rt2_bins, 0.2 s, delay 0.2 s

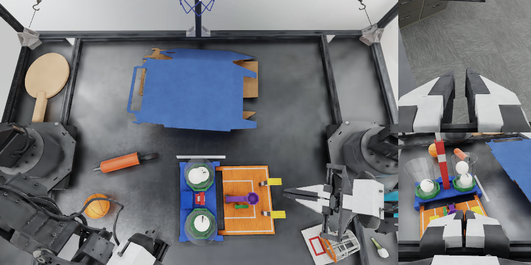R -108 -198 142, 21 86 -46, 97 -25 -1, 0. L -288 32 264, -53 -74 -40, -84 39 38, 9. Camera -127 0 688, 29 1 -96, 0 -100 -1

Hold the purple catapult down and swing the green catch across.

0 128 134 115 127 127 140 255 139 105 116 154 98 128 255
